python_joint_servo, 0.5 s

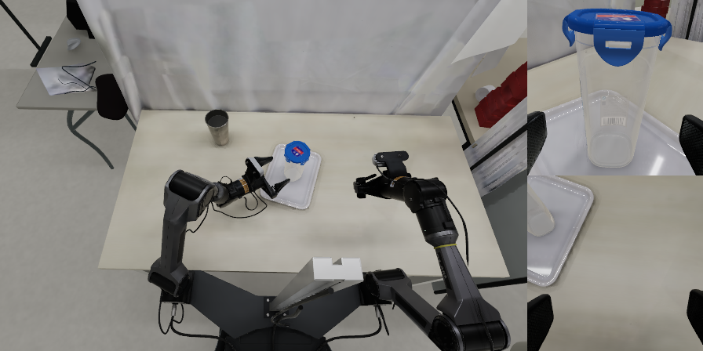R joints 6 59 -56 0 61 0, 250 -270 265, 50 7 -86, 11 -99 -1, 99. L joints -25 123 -45 35 -66 -11, 370 -5 113, 54 -82 -18, -83 -55 1, 98. Camera -89 48 969, 46 0 -89, 1 -100 1
right.servo_j([0.102, 1.025, -0.971, -0.004, 1.057, 0.001])
right.gripper.move(0.099)
left.servo_j([-0.443, 2.145, -0.789, 0.608, -1.158, -0.198])
left.gripper.move(0.098)

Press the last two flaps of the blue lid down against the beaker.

finish()
